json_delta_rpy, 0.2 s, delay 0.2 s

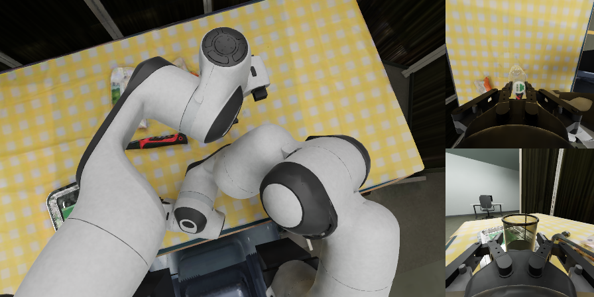R 368 216 60, 44 89 -9, 90 -44 0, 77. L 523 -160 212, -1 0 -100, -100 -7 1, 29. Camera 324 -108 973, 13 -3 -99, -24 -97 0

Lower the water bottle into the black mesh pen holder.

{"right": {"grip": 0.64}, "left": {"position": {"x": -8.8, "y": 23.0, "z": 15.5}, "rotation": {"roll": 0.1, "pitch": -0.1, "yaw": 6.2}, "grip": 0.11}}
